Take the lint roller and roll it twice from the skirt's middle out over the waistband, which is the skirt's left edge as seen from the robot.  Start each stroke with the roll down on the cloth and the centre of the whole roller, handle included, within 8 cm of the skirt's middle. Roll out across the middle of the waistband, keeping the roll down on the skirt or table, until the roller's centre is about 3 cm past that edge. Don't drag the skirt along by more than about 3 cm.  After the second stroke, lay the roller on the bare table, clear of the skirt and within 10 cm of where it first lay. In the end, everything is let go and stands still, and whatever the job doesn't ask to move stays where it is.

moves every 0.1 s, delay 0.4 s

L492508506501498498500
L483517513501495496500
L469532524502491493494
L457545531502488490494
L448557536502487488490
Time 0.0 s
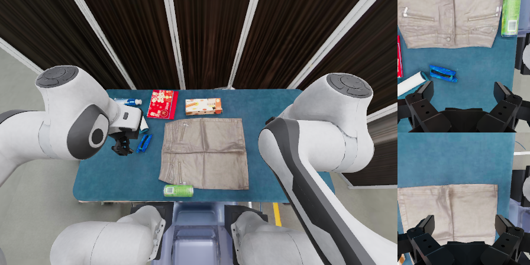C568 R562634285498600497496497400085e559547169 L436635291500600496495496400085e433547176

L445562539502486486495
L444565542502486485492
L443564544502485486500
L441563548502485487491
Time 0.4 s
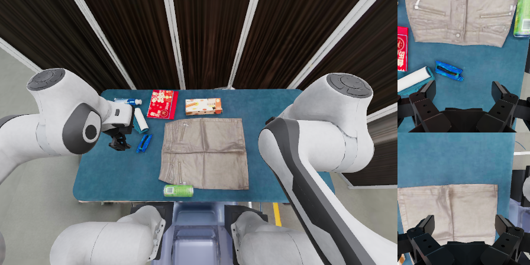C568 R562634285498600497496497400085e559547169 L430639296505600500502500400079e433545180

L440563550502486488495
L440563552502486488492
L440565553502487489495
L443562550502488490493
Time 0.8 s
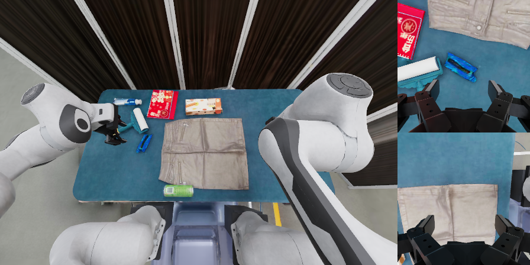C568 R562634285498600497496497400085e559547169 L412658308522597507521503402069e429540204

L447559545501490491500
L458547535501493492500
L468536528501495492500
L483521520501497494500
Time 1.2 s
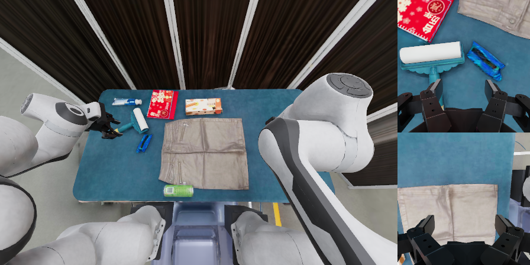C568 R562634285498600497496497400085e559547169 L398671319533593515536502407060e426541228

L493511514501499495500
L500504509502501496500
L502501506502501496500
L502501504502501496500
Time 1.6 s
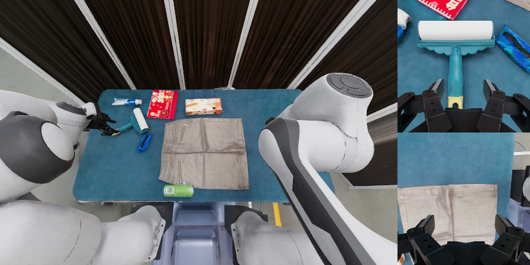C568 R562634285498600497496497400085e559547169 L383687329536591520546501411056e422551252

L502502502501501496500
L501503501501501497500
L500503501
L500502501
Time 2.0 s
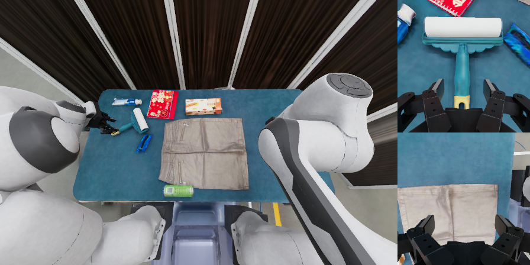C568 R562634285498600497496497400085e559547169 L382688332537591520547500412056e421554255

hold
hold
hold
hold
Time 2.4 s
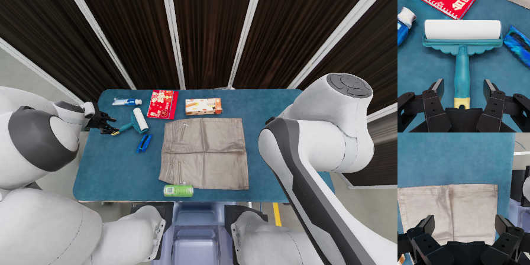C568 R562634285498600497496497400085e559547169 L382689332540589521546500411056e420554256

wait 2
L505511502
L508520505
L510526506
L508529506
L503527507
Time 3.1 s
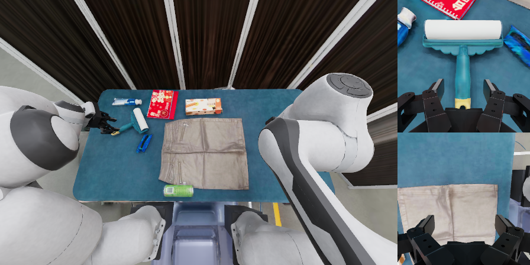C568 R562634285498600497496497400085e559547169 L382689332540589521546500411056e420555256

L500523507500499503500
L498518506500499504500
L497515505501499504500
L497513505501500504500
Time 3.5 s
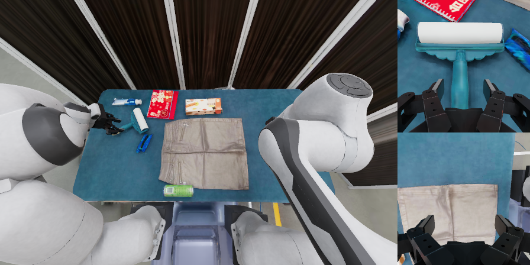C568 R562634285498600497496497400085e559547169 L387695333543588520546498411056e420557260

L497512504501500503500
L497512504500499503500
L496511504500499504500
L495509503500499504500
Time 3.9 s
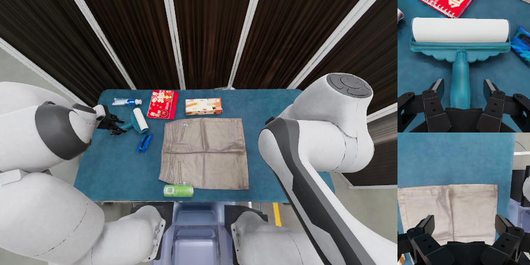C568 R562634285498600497496497400085e559547169 L388699335543588520546498411056e420560263

L495507503501499504500
L495505502501499504500
L495504502501500504500
L495503501500500503500
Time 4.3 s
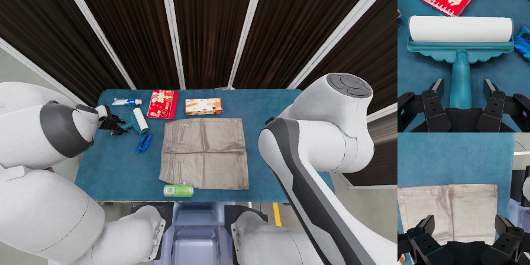C568 R562634285498600497496497400085e559547169 L389702335543588520546498411056e420561264

L494503501500499503500
L495503501
L497502500
hold
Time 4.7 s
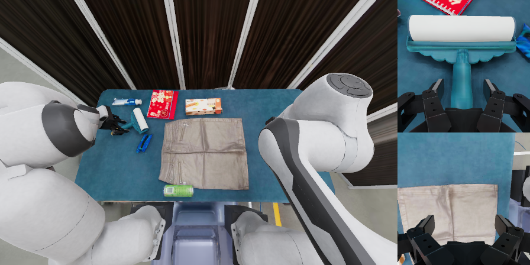C568 R562634285498600497496497400085e559547169 L389703336543588521546498411056e420562265

hold
hold
hold
L500499500500500500460
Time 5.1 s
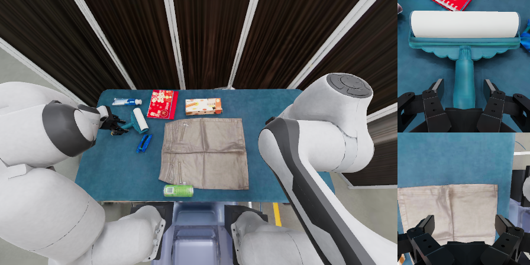C568 R562634285498600497496497400085e559547169 L388703336540589521546500411056e420562265

L500499500500500500460
L500499499500500500460
L500499499500500500460
L500499500500500500467
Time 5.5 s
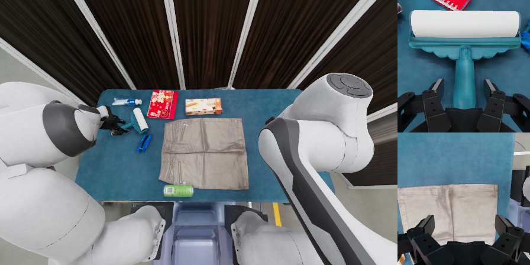C568 R562634285498600497496497400085e559547169 L388703336540589521546500411055e420562265

L500499500500500500471
L500499499500500500471
L500500499500500500471
L500499500
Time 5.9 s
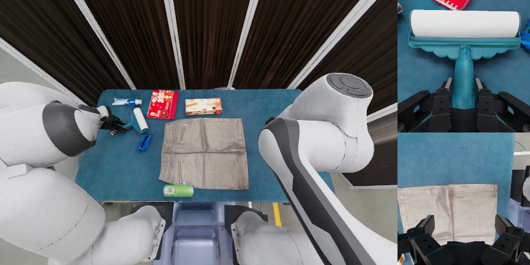C568 R562634285498600497496497400085e559547169 L388703336540589521546500411029e420562265

L500499500
L500499500
hold
L500488500
L500477500
L501464499
L501452498
L502459495
L505470492
L509483489498500498490
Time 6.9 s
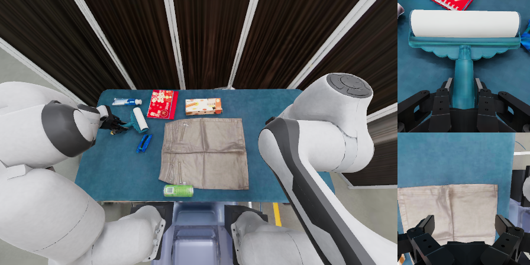C568 R562634285498600497496497400085e559547169 L388703336540589521546500411029e420562265

L510492489497501497490
L508496492497501498490
L505497496
L501498499
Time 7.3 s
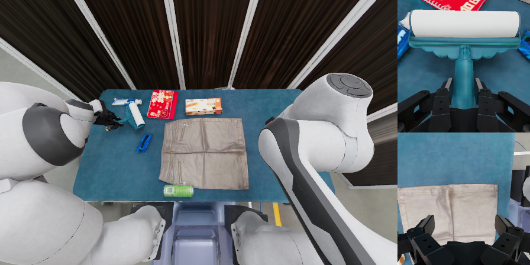C568 R562634285498600497496497400085e559547169 L385693339538589524547504412029e420557259

L500498501
L499499501
L499499501
hold
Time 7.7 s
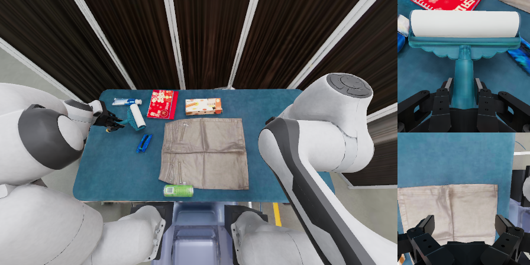C568 R562634285498600497496497400085e559547169 L388691336540589521546500411029e421555258

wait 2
L513499497500502501490
L527499492500503503490
L540498488499505504490
L547497485499505506490
L548496484500505507490
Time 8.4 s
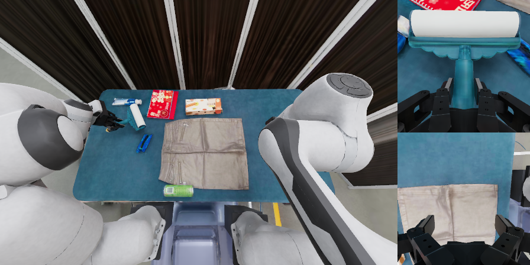C568 R562634285498600497496497400085e559547169 L388691336540589521546500411029e422555257

L534496488501503506490
L532496487501503506490
L532497486501503507490
L537497485501504507490
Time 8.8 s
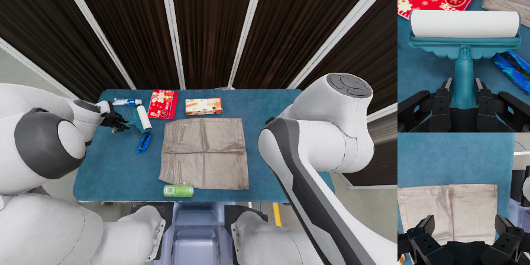C568 R562634285498600497496497400085e559547169 L399690333540590516541498409029e425552254

L531497488501503507490
L533497488501504507490
L533496488501504507490
L538496486501504507490
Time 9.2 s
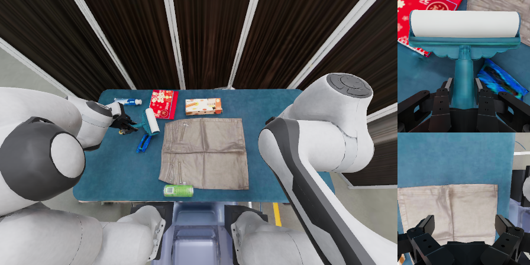C568 R562634285498600497496497400085e559547169 L411689329538592514537499407029e429549249

L530497489502503506490
L531497489502503506490
L532496488502504507490
L537496487502504508490
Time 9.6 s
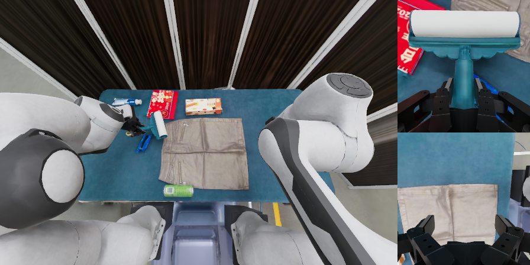C568 R562634285498600497496497400085e559547169 L422689325534593510532499405029e432546244

L530496491502503506490
L532496491502503506490
L532496490502504506490
L536496489502504507490
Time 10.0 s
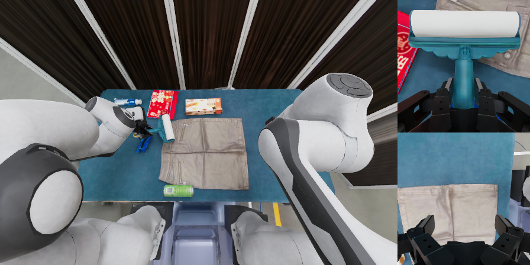C568 R562634285498600497496497400085e559547169 L433688321531595508527499404029e435544240

L529496492503503506490
L532496492503503506490
L534496491503504506490
L538496490503504506490
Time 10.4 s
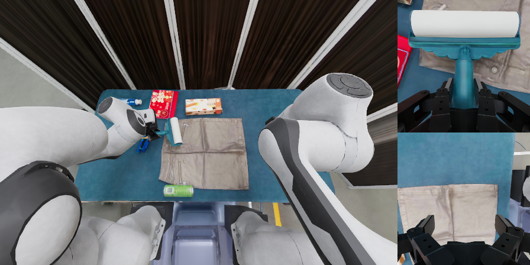C568 R562634285498600497496497400085e559547169 L445687317528596505522499402029e437543236

L531496493503503505490
L532496493503503505490
L534496493503504505490
L539496491503504505490
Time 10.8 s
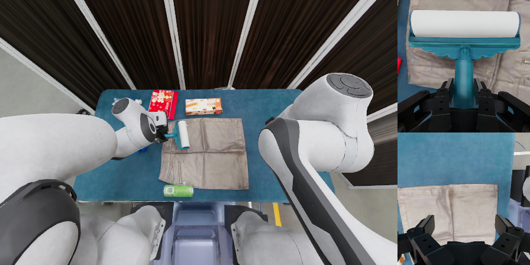C568 R562634285498600497496497400085e559547169 L456686314524597503517499402029e439542233

L532497494504503504490
L534497494504503504490
L536497493503504504490
L541496492503505504490
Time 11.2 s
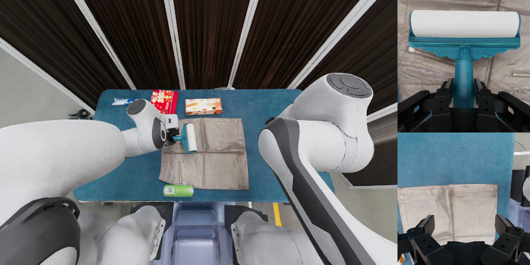C568 R562634285498600497496497400085e559547169 L465686310520598501513498401029e441542231

L535496495503504503490
L538498495503504503490
L540499496502504503490
L545500496502504503490
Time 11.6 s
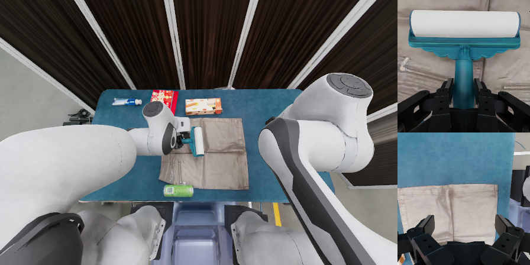C568 R562634285498600497496497400085e559547169 L475685307515599500509498400029e443542229

L548510497501504503490
L549520498500504502490
L539523501500503502490
L532530505
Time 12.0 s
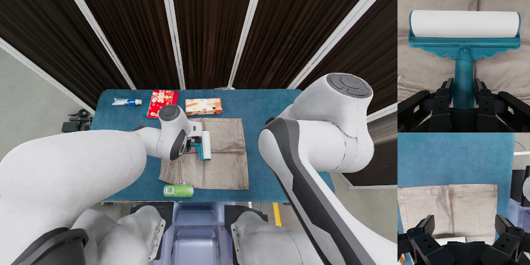C568 R562634285498600497496497400085e559547169 L487684302511599500503499400029e445542228

L527534508
L509528511
L493521511
L477513511
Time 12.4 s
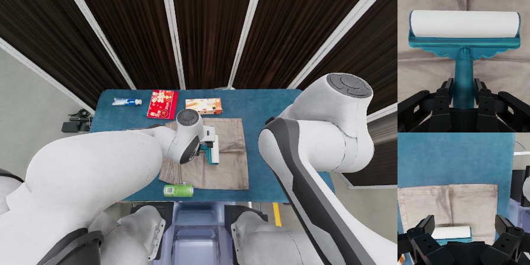C568 R562634285498600497496497400085e559547169 L498687298507600499499499400029e449543231

L464507512502500498490
L455506510502501498490
L450504507502501497490
L450503505503501497490
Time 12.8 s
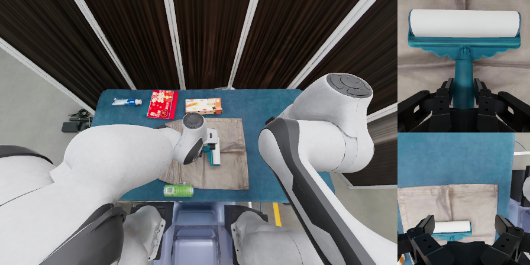C568 R562634285498600497496497400085e559547169 L499693298506600498499498400029e453545236

L451502504503501497490
L452502504503501498490
L452501504503501498490
L452501504503501498490
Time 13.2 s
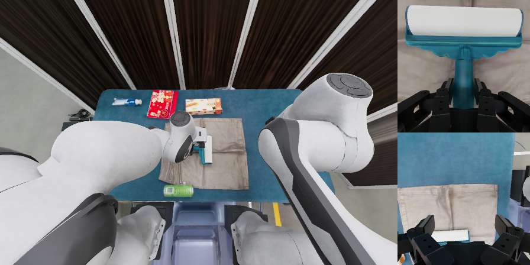C568 R562634285498600497496497400085e559547169 L486695300505600497500497400029e450545237

L452501504504502498490
L452501504504502498490
L452501504504502498490
L451501505504501498490
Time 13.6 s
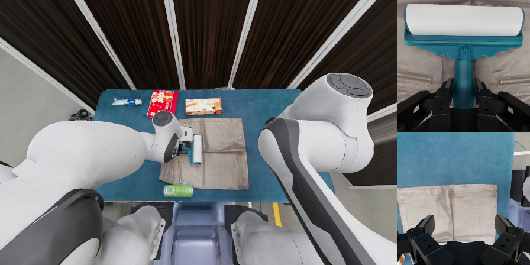C568 R562634285498600497496497400085e559547169 L471695300506600497500497400029e445544236

L450501505504501498490
L450501506504501499490
L450501506504502499490
L451501506504502499490
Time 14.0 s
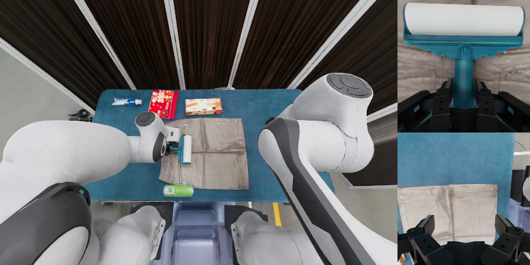C568 R562634285498600497496497400085e559547169 L457696300506600497500497400029e441543235

L452501506504502499490
L466500505503501499490
L477492505503501500490
L485484505503502500490
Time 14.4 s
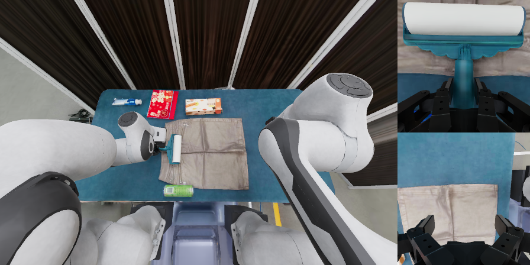C568 R562634285498600497496497400085e559547169 L442697301507600497500497400029e438543235

L490465505503502500490
L491449503
L493455502
L495467502
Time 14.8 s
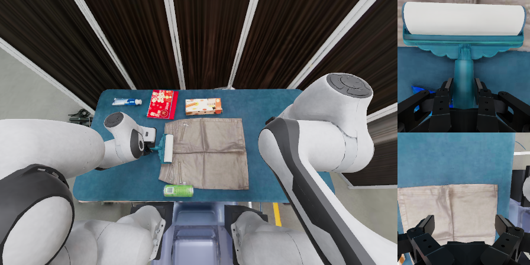C568 R562634285498600497496497400085e559547169 L432696301507600498501498400029e435542234

L496482500
L497494498
L497499499
L497500500
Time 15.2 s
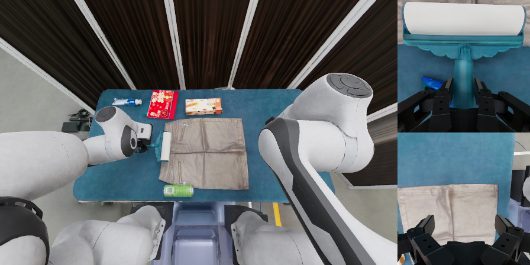C568 R562634285498600497496497400085e559547169 L430686302507600499499499400029e433540224

L497499502
L498499502
L500499502
L501499502
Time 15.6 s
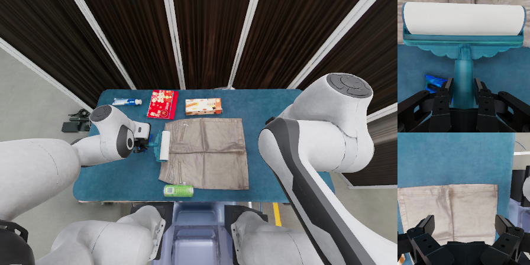C568 R562634285498600497496497400085e559547169 L430683302508600500499500400029e432540219

L501499502
L501499502
L500499502
L500500502
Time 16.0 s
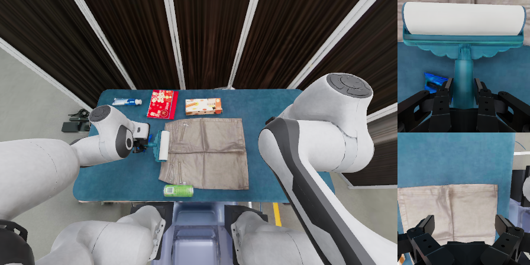C568 R562634285498600497496497400085e559547169 L429683301508600500500500400029e432540219

hold
hold
hold
hold
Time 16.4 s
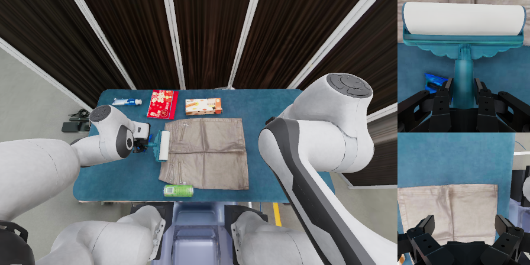C568 R562634285498600497496497400085e559547169 L429683302507600500499500400029e433539219

L515500501
L529500501500500501490
L543500500500500502490
L551501499
L553501499500500503490
L539501499
L537501499501500503490
L538501500
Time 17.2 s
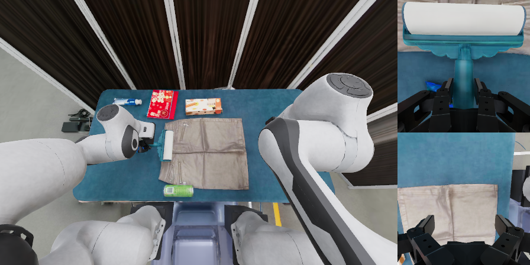C568 R562634285498600497496497400085e559547169 L434683302507600500499500400029e434539219

L544502500501499503490
L537502501
L540503501
L542504502500500502490
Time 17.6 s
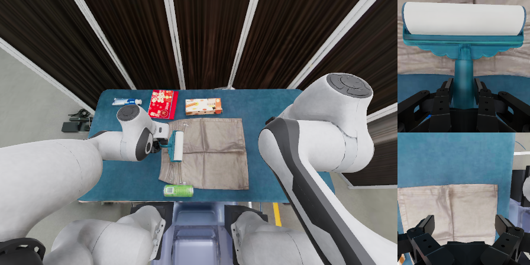C568 R562634285498600497496497400085e559547169 L448683301504600499499499400029e437539219

L547506501
L539506501499500502490
L541507501499500502490
L542507501498499503490
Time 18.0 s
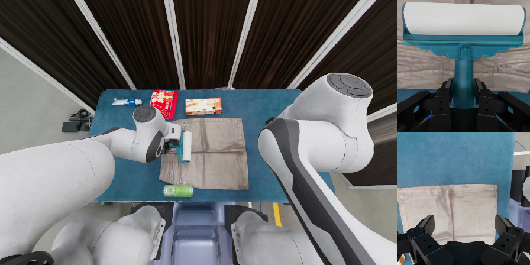C568 R562634285498600497496497400085e559547169 L460682300501600500500500400029e439539219

L547506501498499503490
L539506500498500502490
L540508499497500503490
L541510498497500503490
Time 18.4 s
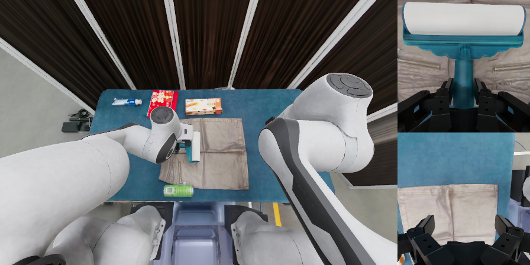C568 R562634285498600497496497400085e559547169 L473682300499600502499502400029e442540221

L545511498497499504490
L547520498497499503490
L546527498496499503490
L535528499496500503490
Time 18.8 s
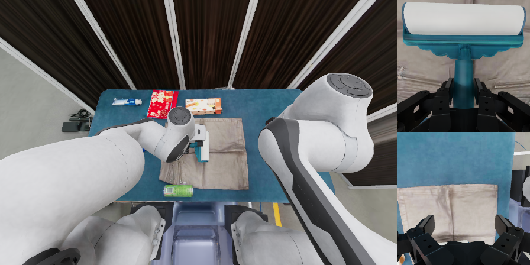C568 R562634285498600497496497400085e559547169 L483682301498600503499503400029e444541224

L527533500496500502490
L522536501497500502490
L504529502
L488522503
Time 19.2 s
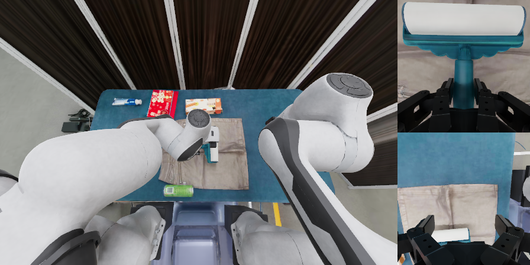C568 R562634285498600497496497400085e559547169 L497685300495600503500503400029e448543231

L470515504
L458509504
L450507502
L445506500
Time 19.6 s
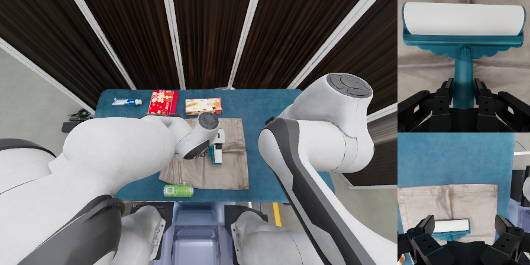C568 R562634285498600497496497400085e559547169 L501692299493600500500500400029e452546239

L444504498
L445503497
L446503496
L447503495
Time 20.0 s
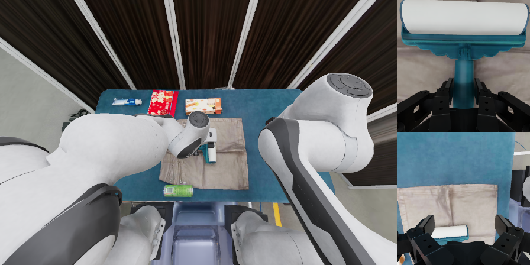C568 R562634285498600497496497400085e559547169 L491695301493600499502499400029e450546240

L448502495
L448502495
L448502495
L448502495
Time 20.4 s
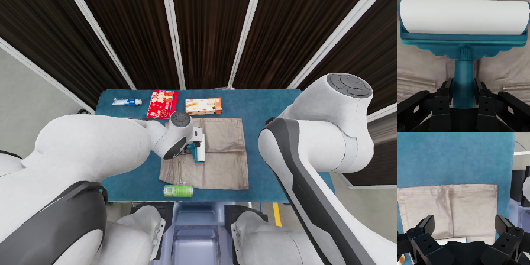C568 R562634285498600497496497400085e559547169 L476695302493600499502499400029e446545238

L448502496
L449502496501503499490
L449502496501503499490
L449502496501503499490
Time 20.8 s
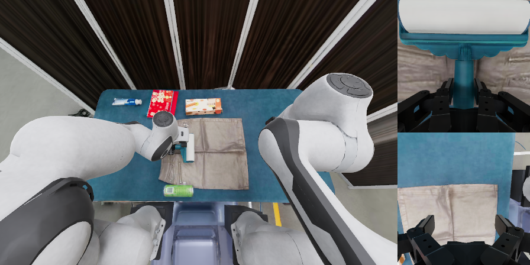C568 R562634285498600497496497400085e559547169 L461696302493600499503499400029e442544237

L450502496501503499490
L451502496501503500490
L466502496501503500490
L477493495501503500490
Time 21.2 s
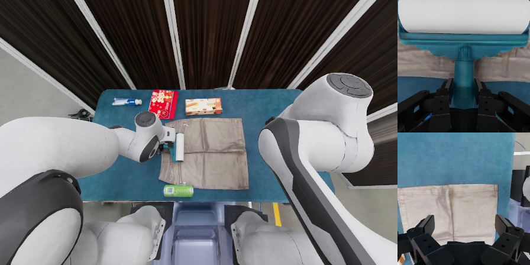C568 R562634285498600497496497400085e559547169 L446696302493600499503499400029e438543236

L486485495501503499490
L490466495501503499490
L491450494
L493456492
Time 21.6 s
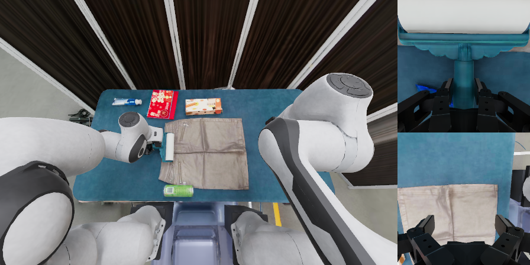C568 R562634285498600497496497400085e559547169 L433697302493600499503499400029e435543236

L496469491
L499485489
L500497487497502498490
L500502488497502498490
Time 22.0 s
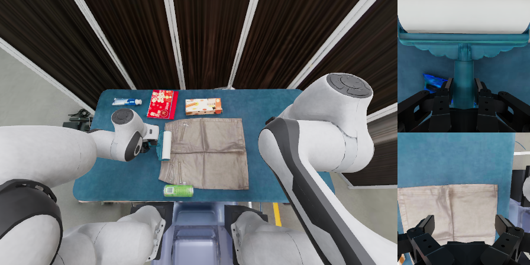C568 R562634285498600497496497400085e559547169 L430689304493600501502501400029e434541229

L500503490497502498490
L501501493
L501500496
L502499499
